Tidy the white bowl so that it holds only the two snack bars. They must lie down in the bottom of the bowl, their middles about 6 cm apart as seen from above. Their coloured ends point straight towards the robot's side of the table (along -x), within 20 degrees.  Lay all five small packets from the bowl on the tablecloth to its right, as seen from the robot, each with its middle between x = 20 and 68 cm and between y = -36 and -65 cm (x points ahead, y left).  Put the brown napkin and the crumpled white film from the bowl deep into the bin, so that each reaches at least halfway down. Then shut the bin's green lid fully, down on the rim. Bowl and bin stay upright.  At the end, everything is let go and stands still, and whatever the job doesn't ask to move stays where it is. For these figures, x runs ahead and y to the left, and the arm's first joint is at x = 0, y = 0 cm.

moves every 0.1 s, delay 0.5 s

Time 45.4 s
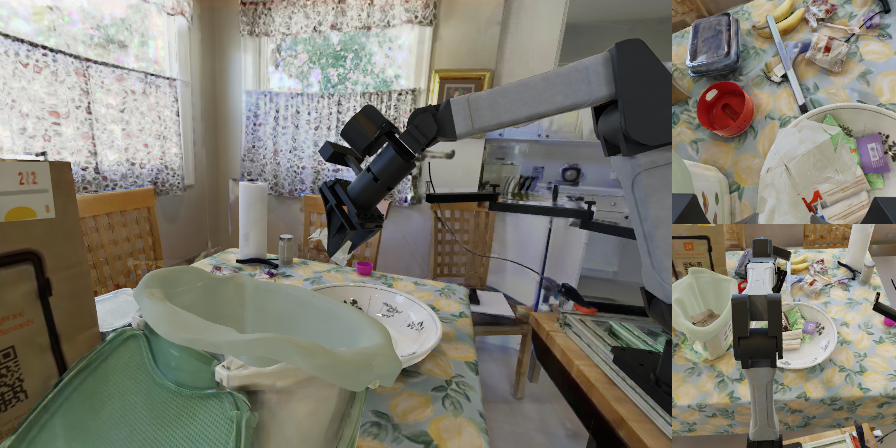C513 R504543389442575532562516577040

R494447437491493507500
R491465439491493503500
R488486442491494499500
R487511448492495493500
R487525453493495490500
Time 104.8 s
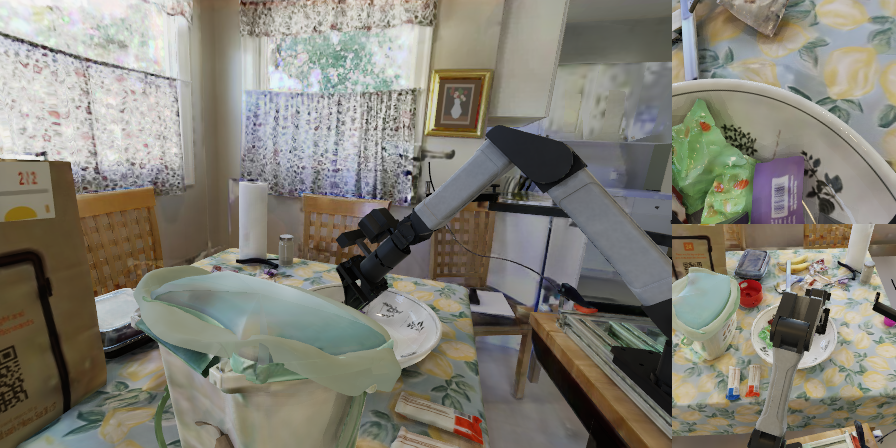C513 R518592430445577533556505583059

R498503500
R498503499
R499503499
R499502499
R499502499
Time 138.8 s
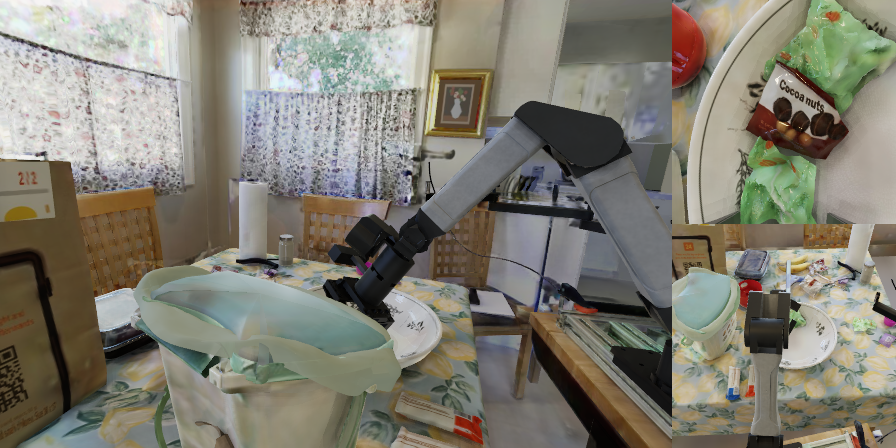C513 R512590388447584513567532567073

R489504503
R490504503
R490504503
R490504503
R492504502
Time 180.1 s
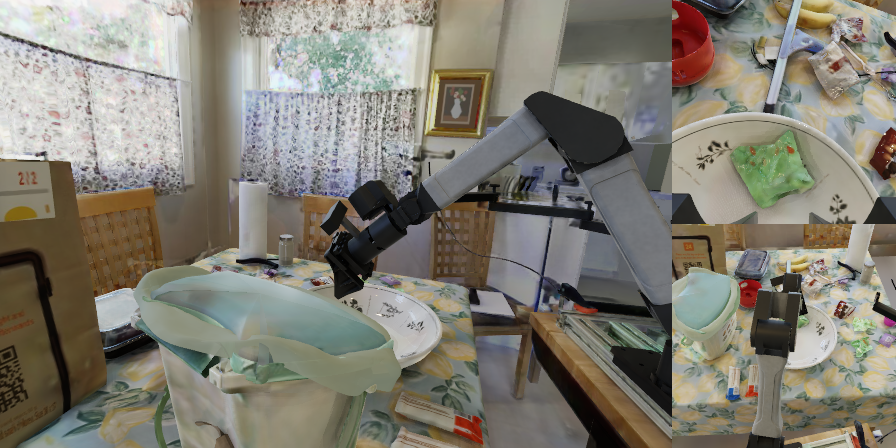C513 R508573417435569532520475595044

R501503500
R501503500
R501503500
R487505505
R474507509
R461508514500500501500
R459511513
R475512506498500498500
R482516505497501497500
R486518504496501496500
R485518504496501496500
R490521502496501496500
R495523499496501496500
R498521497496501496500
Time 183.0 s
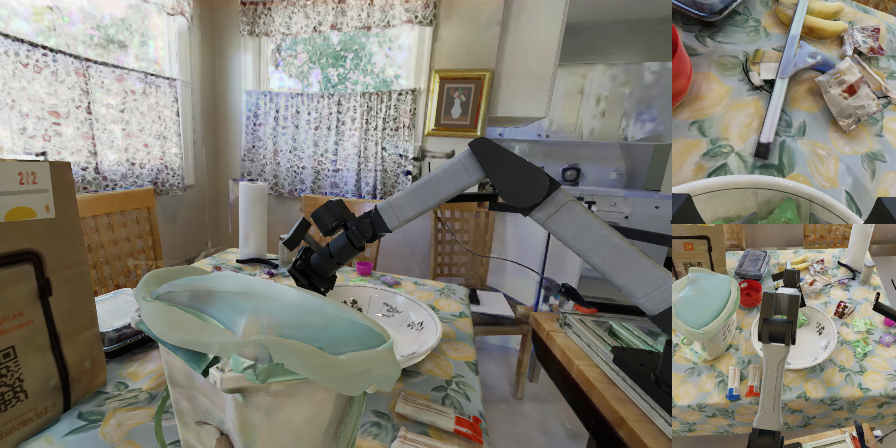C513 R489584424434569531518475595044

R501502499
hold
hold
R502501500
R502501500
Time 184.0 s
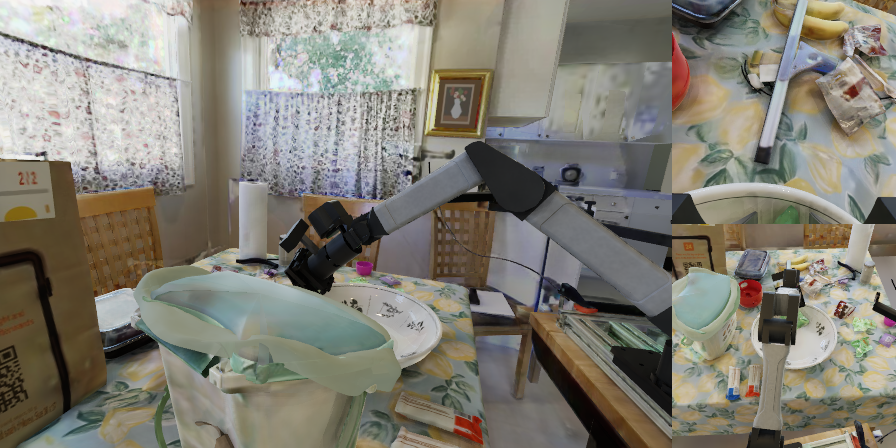C513 R487585424434569531519476595044

R509509496493501496500
R512513493489502494500
R516518492487502493500
R518520489486501492500
R520520488486501491500
R521519489487501490500
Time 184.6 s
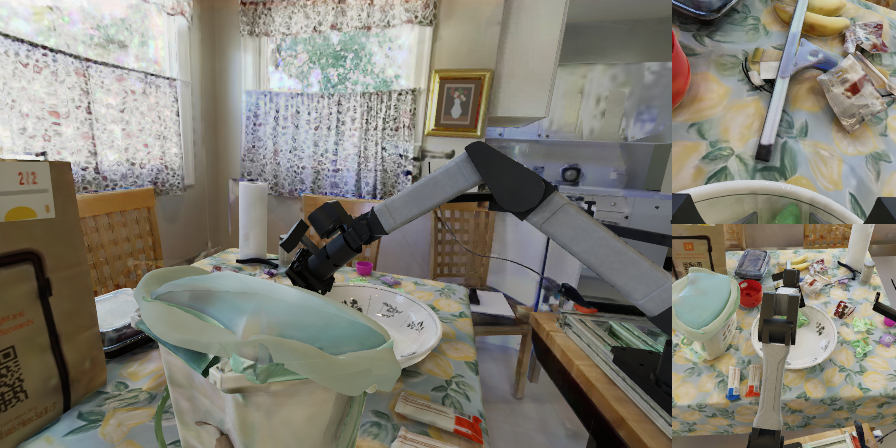C513 R488586424435570530519476595044

R521516490488501490500
R522514489488500490500
R524514488488500490500
R524512487489499489500
R525510487490499489500
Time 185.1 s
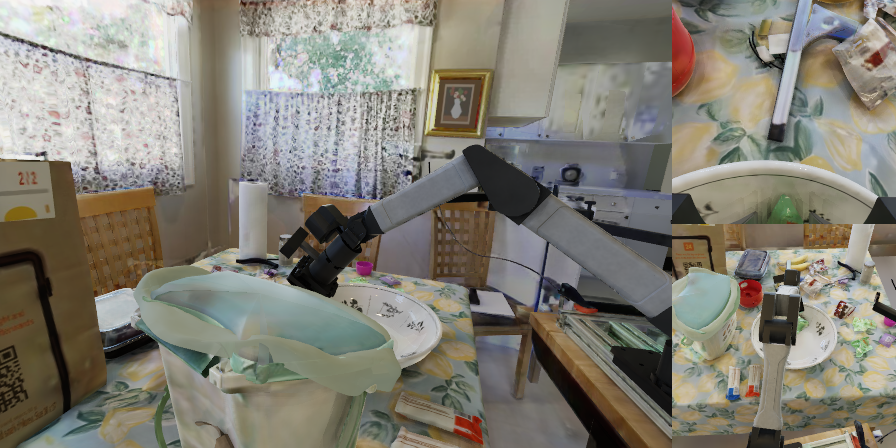C513 R492590421443579524520486597044

R514500492496493492500
R505492498501488495500
R499482501507481498500
R497477502510477500500
R503473500513474500500
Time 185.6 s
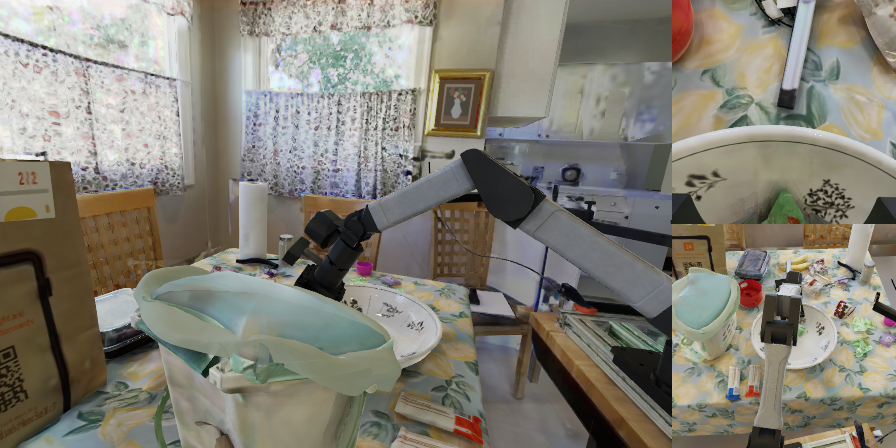C513 R498594417454587516520493598044

R506465497515472501500
R513462493518468503500
R513459494522465508500
R517462495525462510500
R517467496526461512500
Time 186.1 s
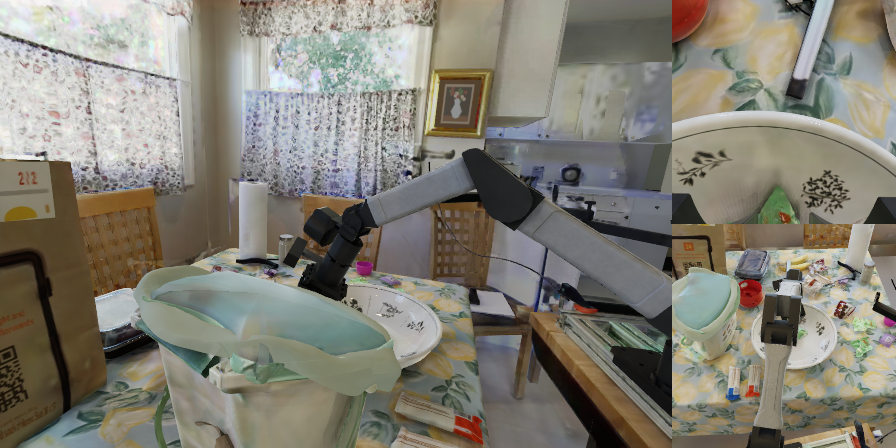C513 R501593417458590513506488599044

R517471496528458513500
R517472496528457514500
R518471496529456514500
R517469496529455515500
R504469502523466515500
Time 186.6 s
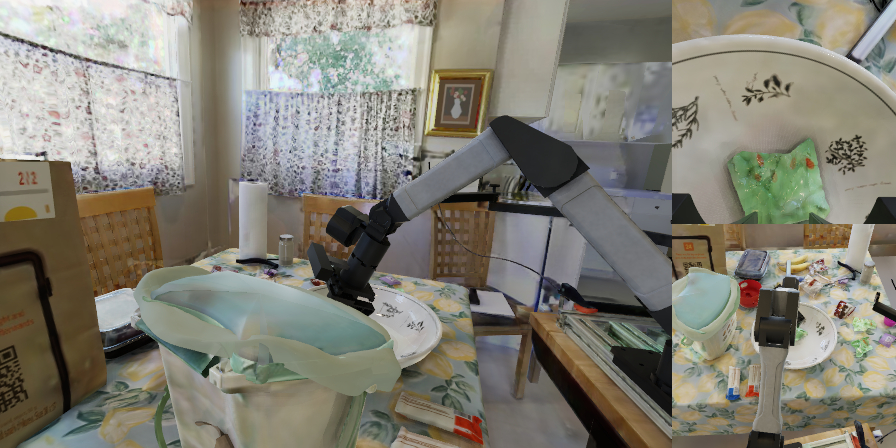C513 R515589411460591512469475592044

R491470507517478514500
R480472509511487513500
R483476505508492511500
R489479502505494509500
R491481502504495508500
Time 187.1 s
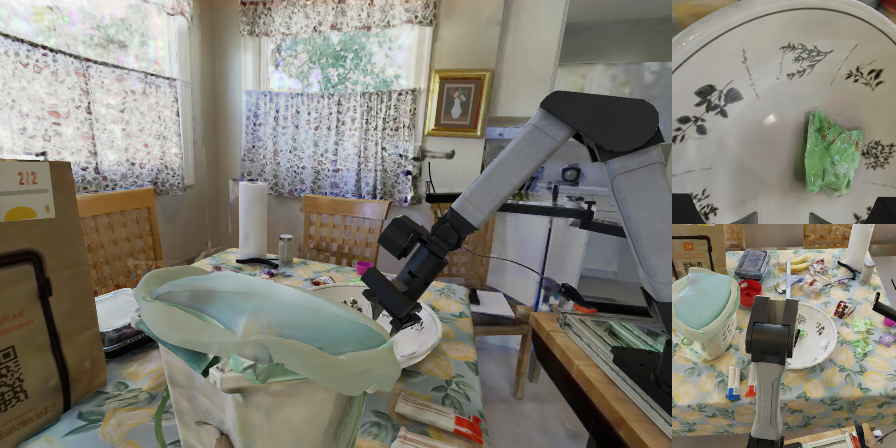C513 R532588404452587510432456559044

R494484501503496507500
R497491501502498504500
hold
R502503500
R503503500
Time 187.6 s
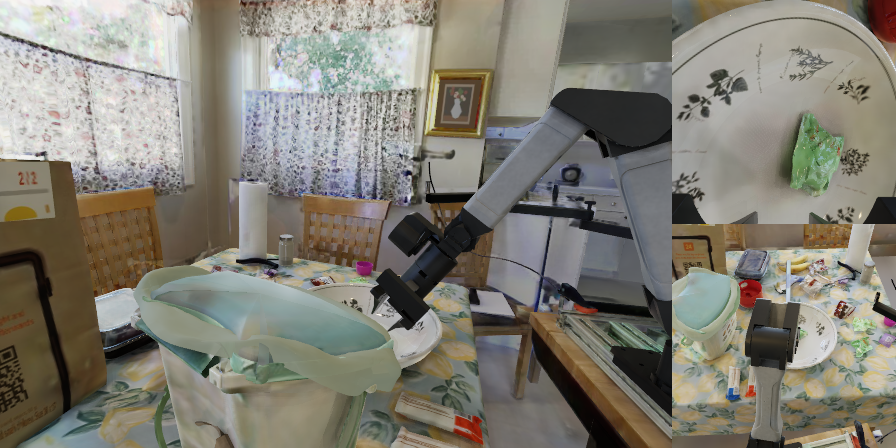C513 R529584406444582512429446545044

R503503500
R502503500
R502503499
R501502499
R502502499
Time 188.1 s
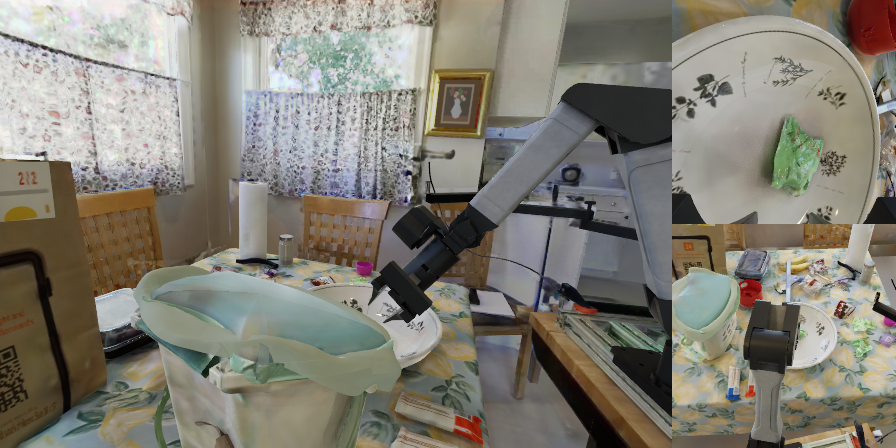C513 R527580406439579512431440541044

R501502499
R502502499
R494508501499499499500
R487513503499497499500
R486513503499497499500
R483515504500496500500
R482513504501496501500
R482510505501496502500
R483510505501497503500
R484507505501497503500
R485507505502497503500
R486504505502498503500
R487504504502498503500
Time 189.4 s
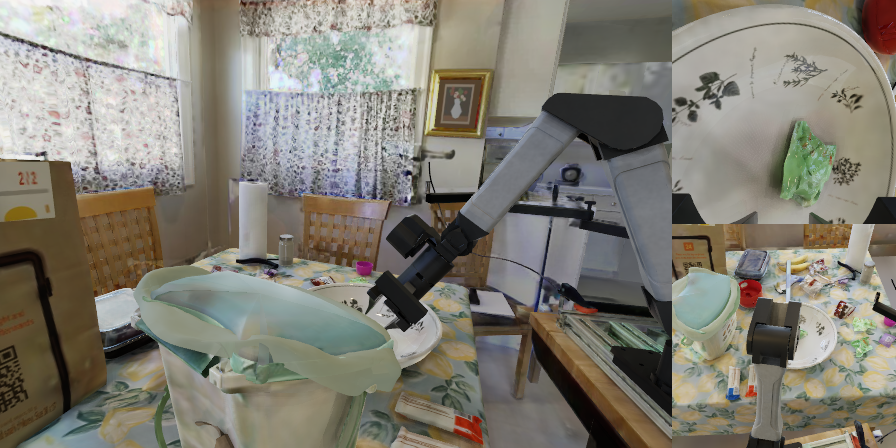C513 R526586406442581510428444541044

R487505504502498503500
R488508504501498503500
R489509503
R490506503
R490503503
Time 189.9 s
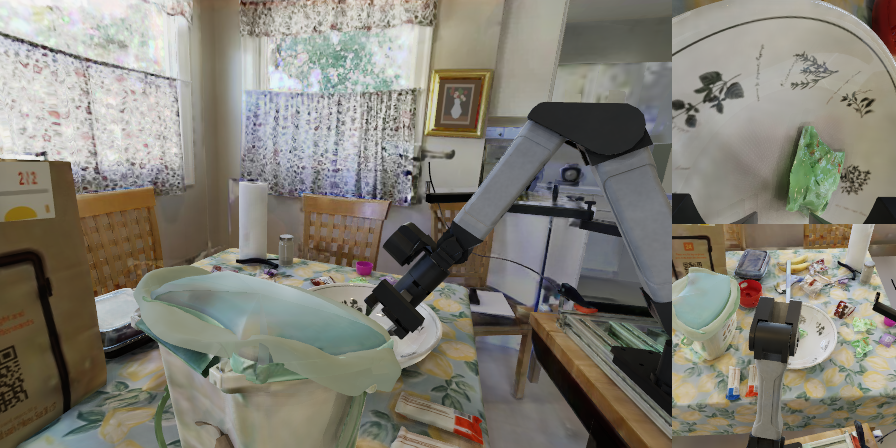C513 R525590407442581508428444540044

R490502503
R491502503
R491502503
R492501503
R493499503
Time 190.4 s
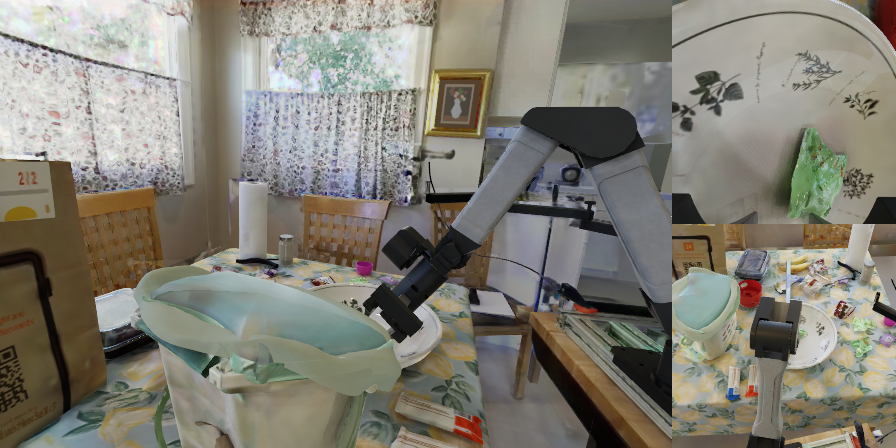C513 R525591407441580508428443540044

R495497502
R498499501
hold
hold
hold
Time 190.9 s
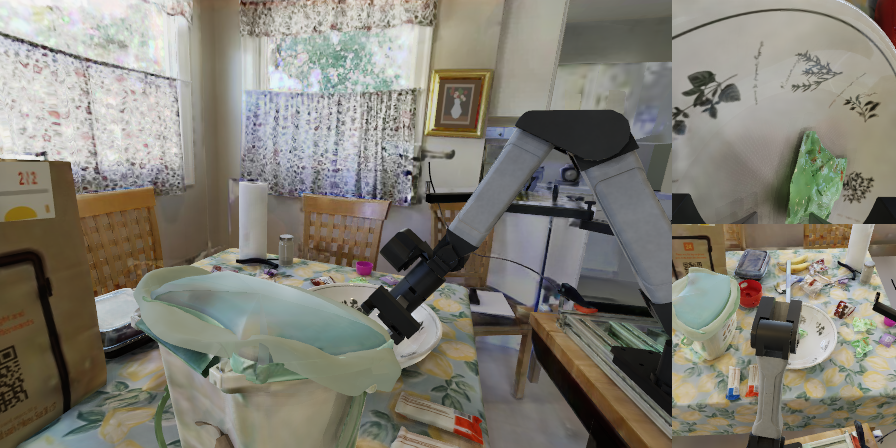C513 R523592407440580508428442539044

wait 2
R496500501502501503500
R492500503503502506500
R488499505504502509500
R489500506504503510500
R490500505504504511500
R491501504503505511500
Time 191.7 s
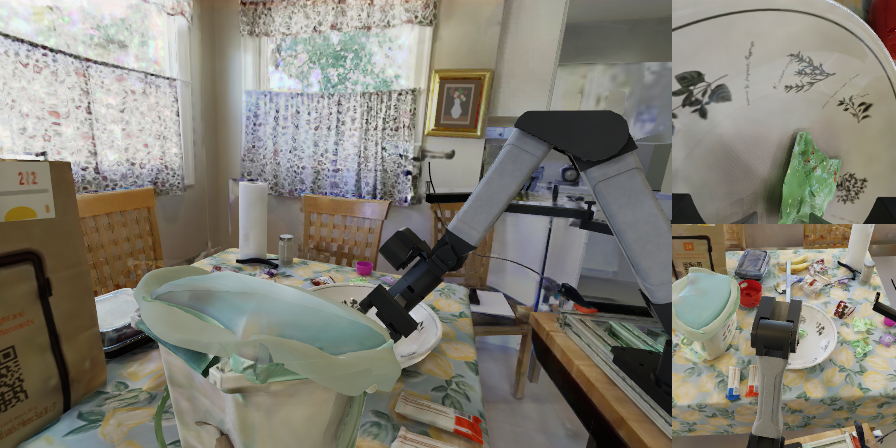C513 R522592408439579508429441538044

R493501502504505511500
R493500501505505512500
R494496500508505512500
R494492500511505512500
R494488501513505510500
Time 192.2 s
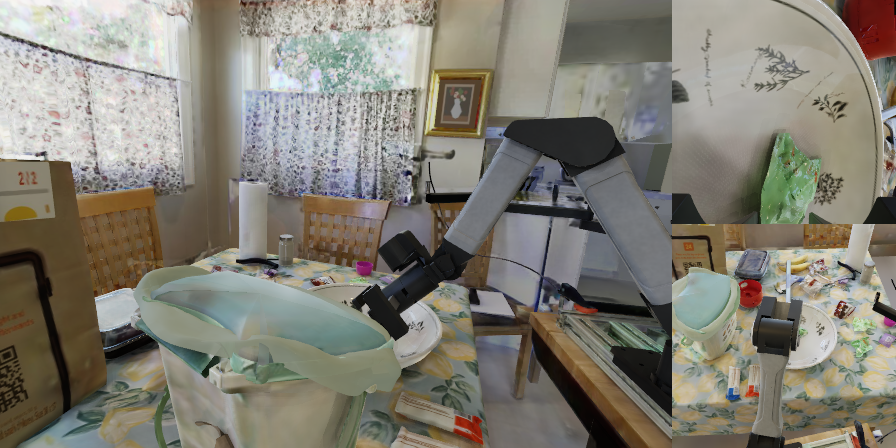C513 R516591411430570514437430534044

R494485502513505508500
R493485504513504506500
R493488505513504504500
R492494506509504501500
R490497507506503500500
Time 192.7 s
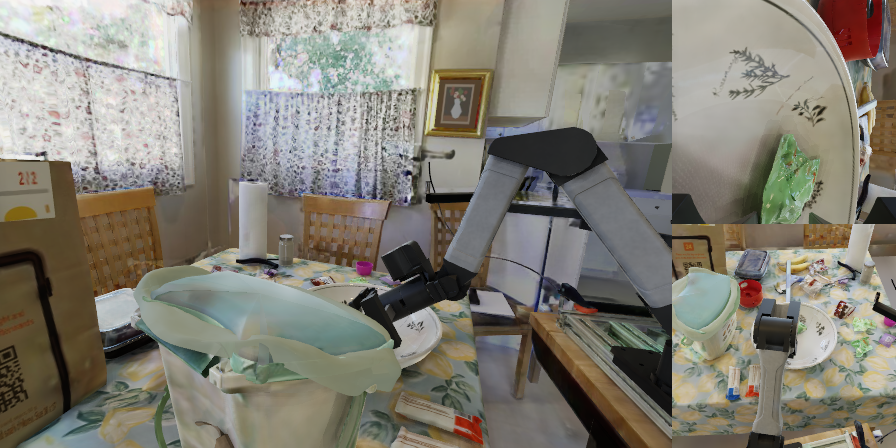C513 R511590412421557521449419528044

R488495508504503500500
R493496506503502500500
R496501503502502498500
R498506502500502497500
R496507502500502496500
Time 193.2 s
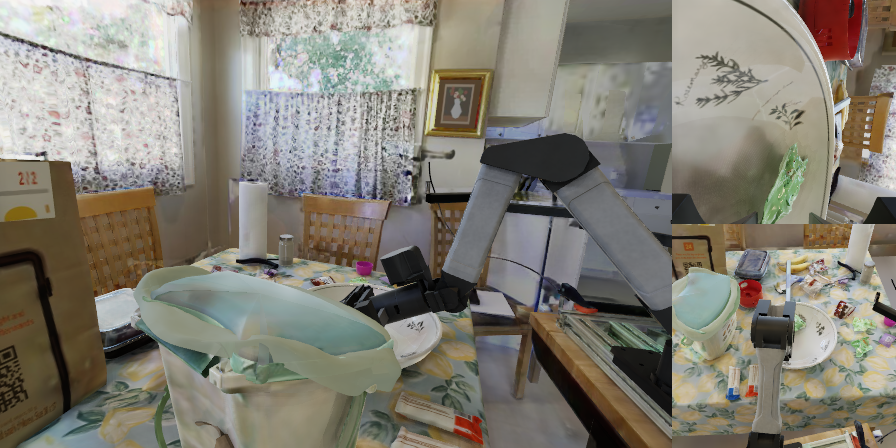C513 R508586413418549528455413519044

R495507502500502496500
R496508501500502496500
R500511499499502495500
R504513498499502494500
R505512498499502494500
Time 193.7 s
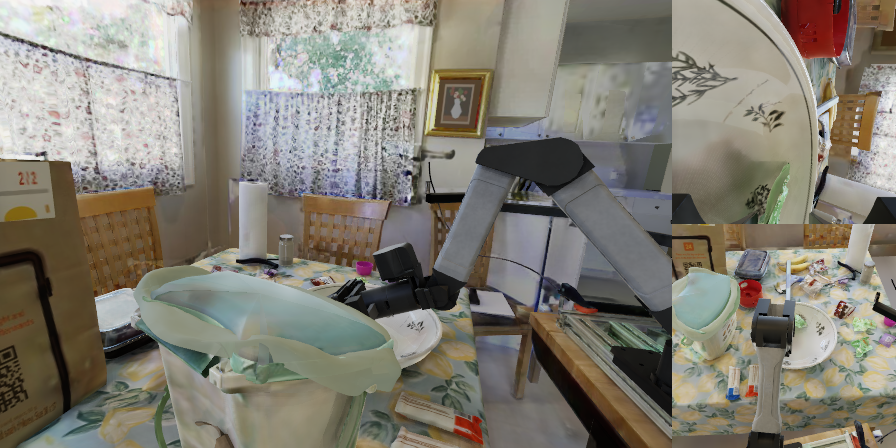C513 R503584415416545530458411516044

R505511498499502494500
R505510498499502495500
R505510498499502495500
R504509498499502496500
R503507498499501497500
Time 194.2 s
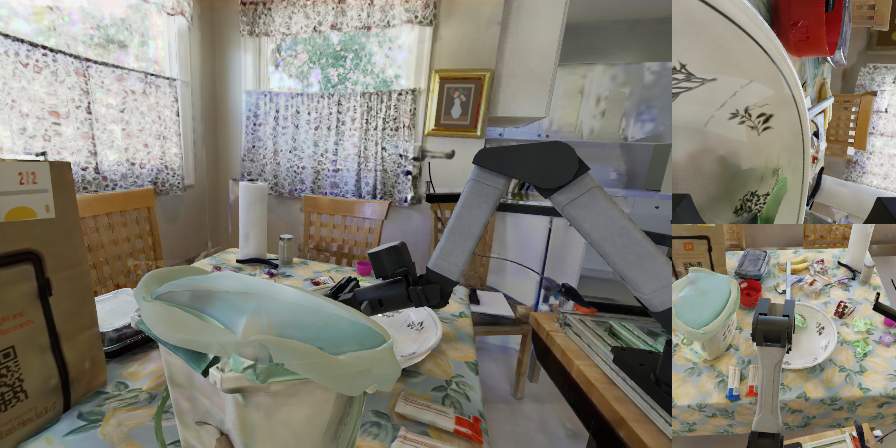C513 R500583417415544531459410515044

R502504499
hold
hold
hold
hold
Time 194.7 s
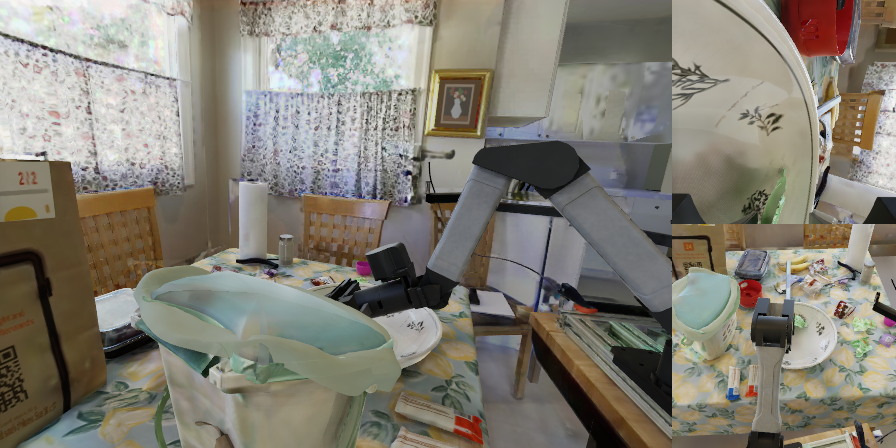C513 R500584416417546532457411516044

R500499500500500500495
R500499500500500501495
R500499500500500500495
R500499500500500500495
R500499500500500500495
R500499500500500500495
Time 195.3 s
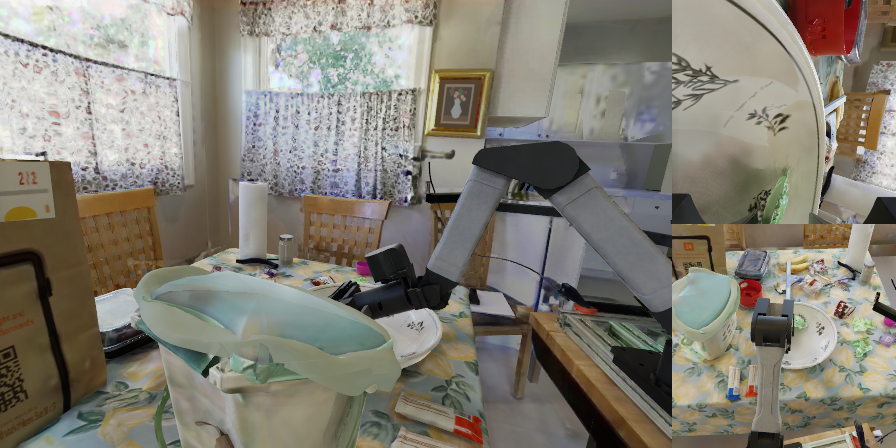C513 R501585416418548532455412517044

R500493500500500500495
R500487500500500500495
R500475500500500501495
R499460501500500501495
R498450502501500503495
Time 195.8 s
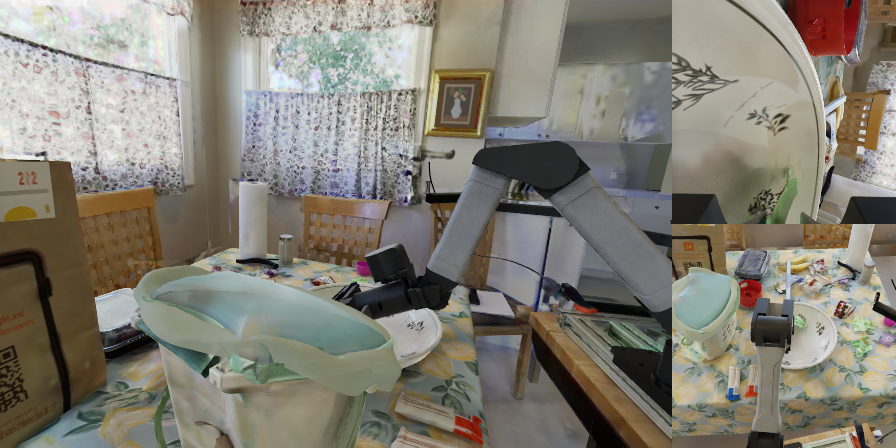C513 R501585416418548532455412517029

R497447502502500504495
R498459501501500503495
R501473500500500501495
R502483500500500500495
R501484500500500501495
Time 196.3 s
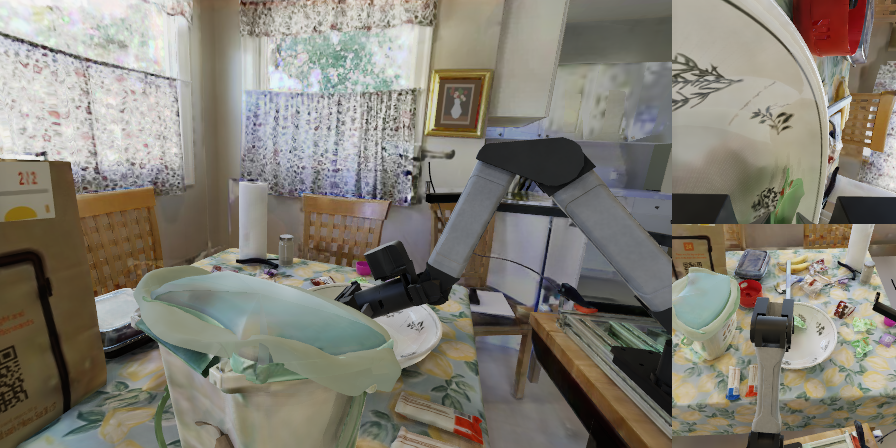C513 R502584416420551531452414518018

R499482501501500502495
R498480501501500503495
R498479501501500503495
R498478501502500504495
R497480502502500504495
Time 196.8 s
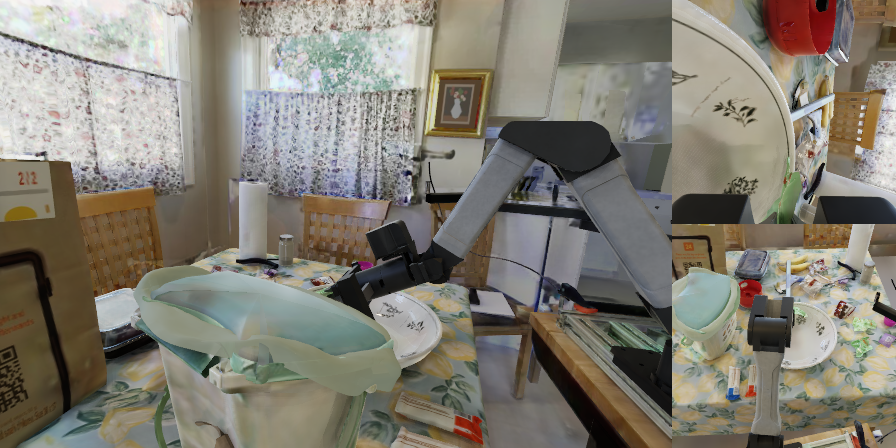C513 R501575416419550531453413518010

R498487501501500503508
R500496500
hold
hold
hold
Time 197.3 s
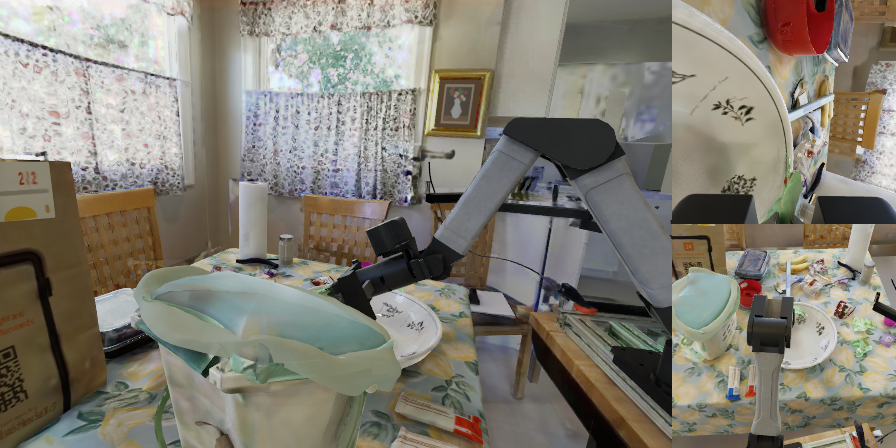C513 R501573416419550531454413517008

R508497505499502501500
R515493509499504503500
R527487515498506505500
R536482521498509506500
R544478530498511509500
R546475532498512510500
R549476533497513511500
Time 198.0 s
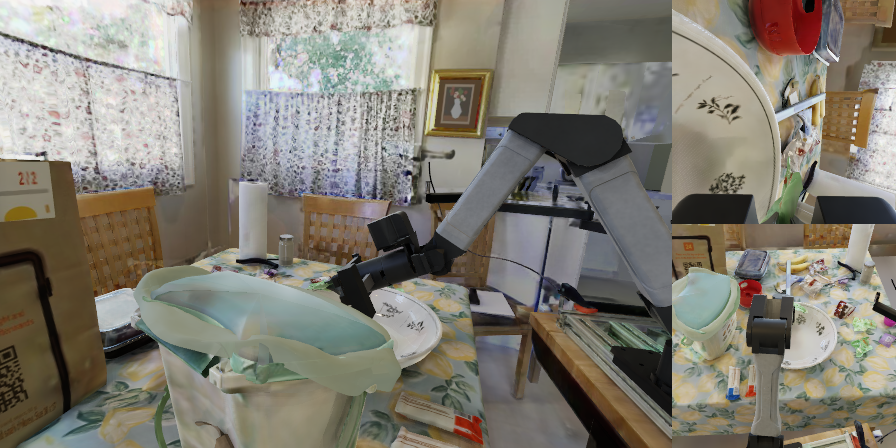C513 R501570416418548532455412517008

R551477532497513512500
R553481533497513512500
R554485534497514511500
R554491535496514509500
R555496536496514508500
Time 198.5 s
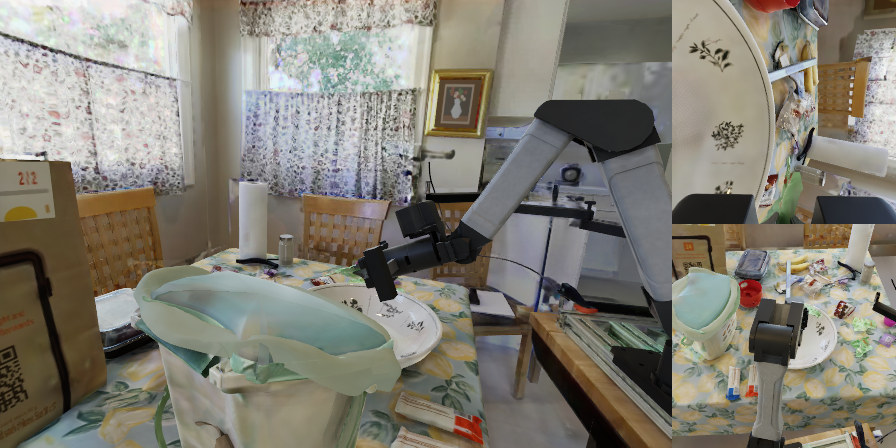C513 R517563426421544542463410524008

R554502536496513507500
R553508536497513505500
R550515534497512503500
R546522534496512500500
R541535533495511496500
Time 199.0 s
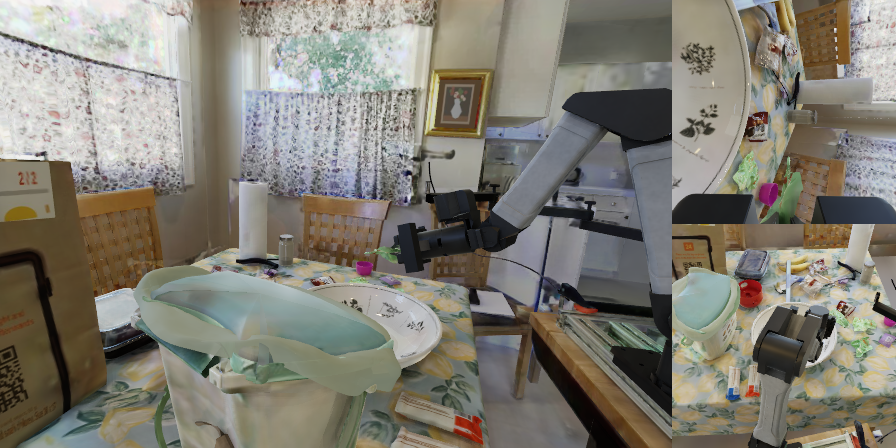C513 R541556441428537559479408533008

R537546534494510493500
R529552534494509490500
R525553534496508486500
R518558529497507483500
R515564524497506481500
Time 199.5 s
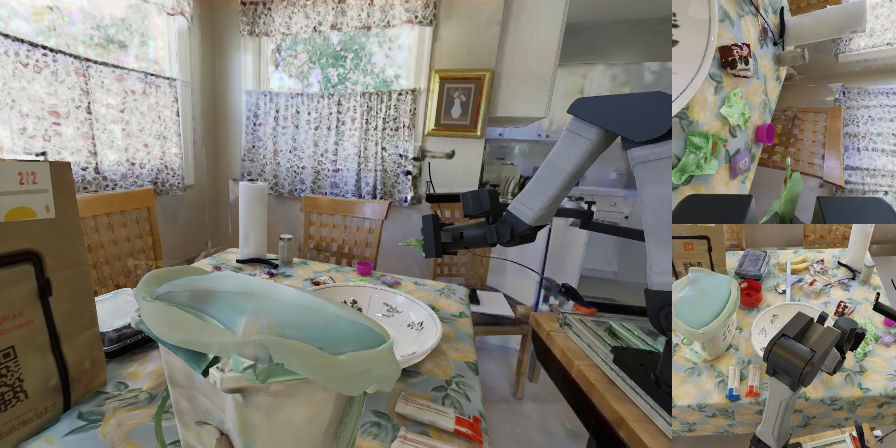C513 R562556456439535572490407536008

R512558514496504485500
R510546506497503489500
R508534503499502493500
R505528504500501496500
R503522505501501497500
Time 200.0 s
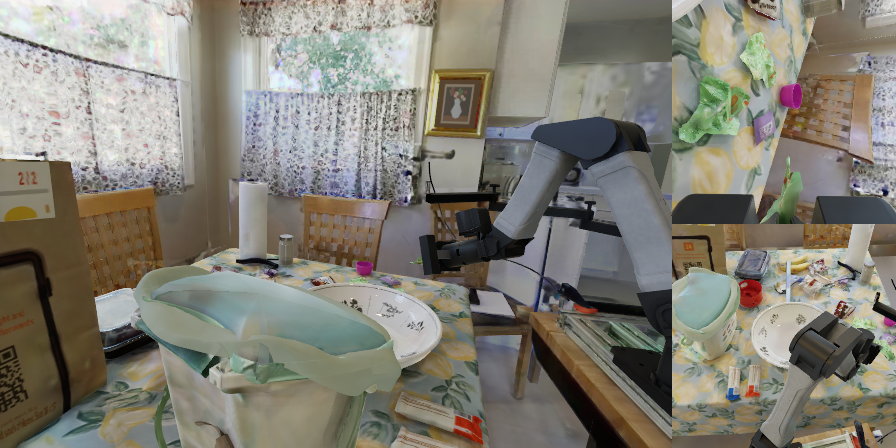C513 R573571469452544576486411543008

R502515504
R502509505502500498527
R502509504502500499527
R503511501497500496517
R504513498492500494500
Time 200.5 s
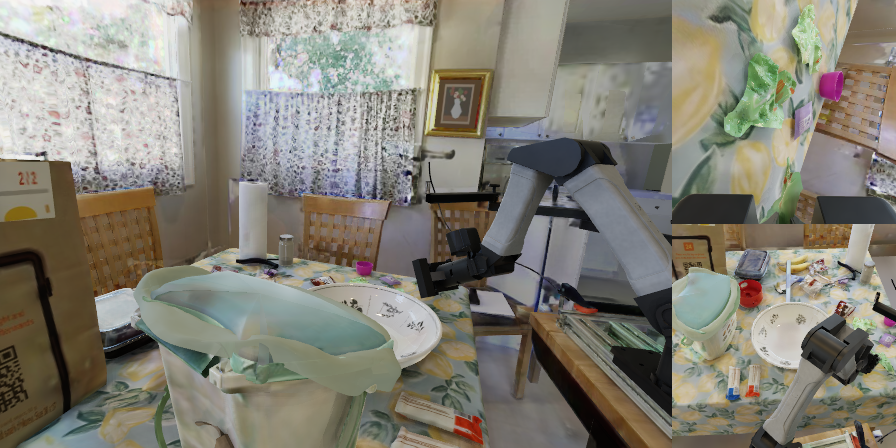C513 R575588471461553575477415548008

R507514494488500492500
R509514489484500490500
R511503485487500492500
R512490484491500494500
R511479485496500496500
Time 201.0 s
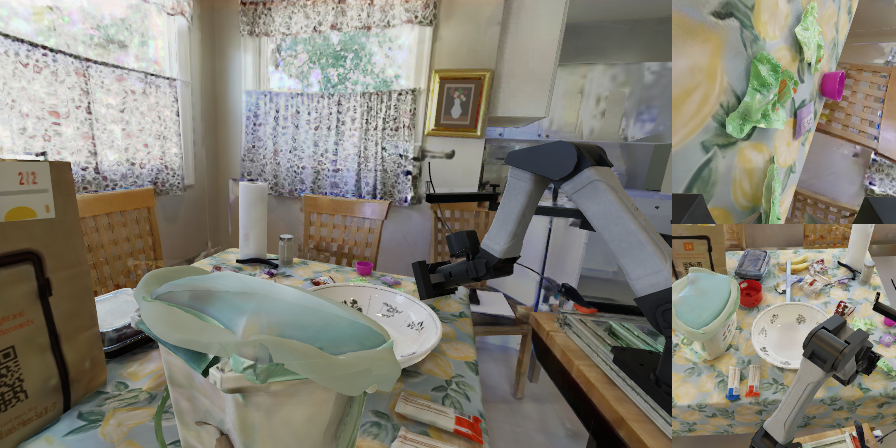C513 R575588472461553576477415547036

R512480483497500497500
R512485483496501496500
R511488485495501496500
R510495488494500496500
R509501488495500497500
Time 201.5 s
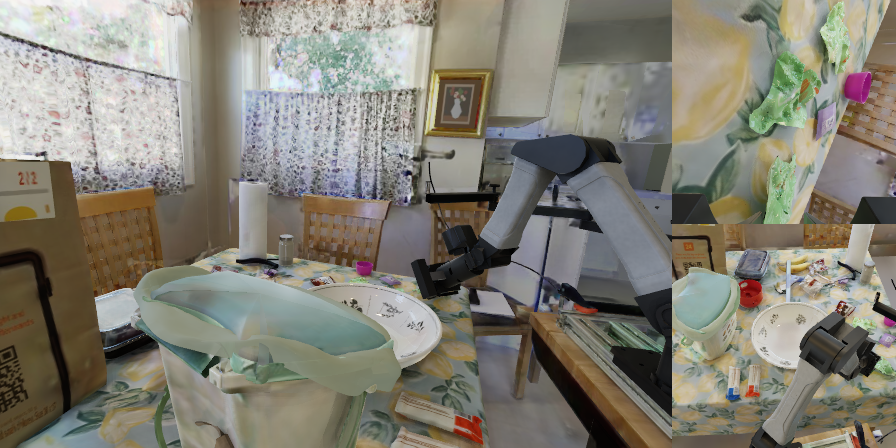C513 R576590469464564569471423557035

R508508489495500497500
R508510489495500497500
R508510490495500497500
R508509490495500497500
R507507492496500497500
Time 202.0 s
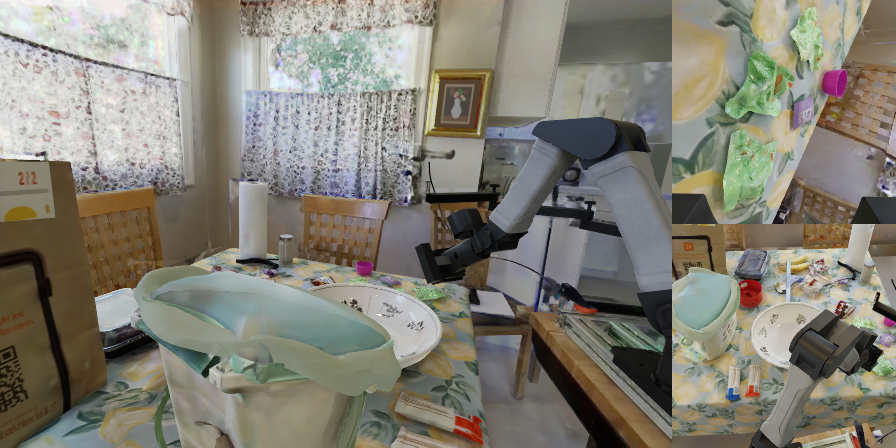C513 R577579467464562570472422555035

R504503495
R501499499
R500497501
R499497501
R499498501
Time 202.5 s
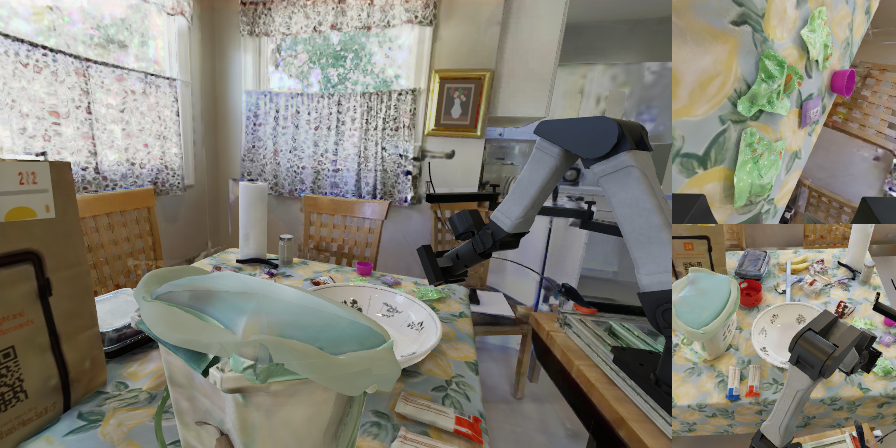C513 R579581465466565567470424558035

hold
hold
hold
R498495492499501502500
R497491483497502504500
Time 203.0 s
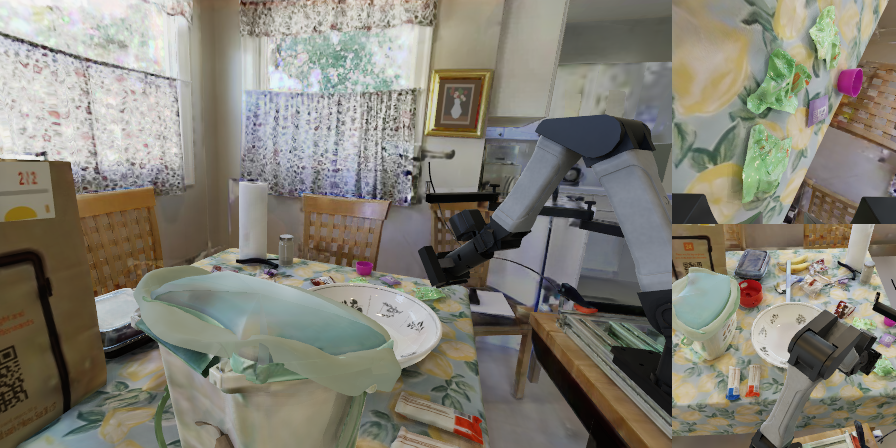C513 R580581464466567566469426559035

R496487469494504506520
R494487461492505508520
R489492449489506510512
R488498442486508511500
R490505436483509512500
R491508432481511512500
R491511428479512513500
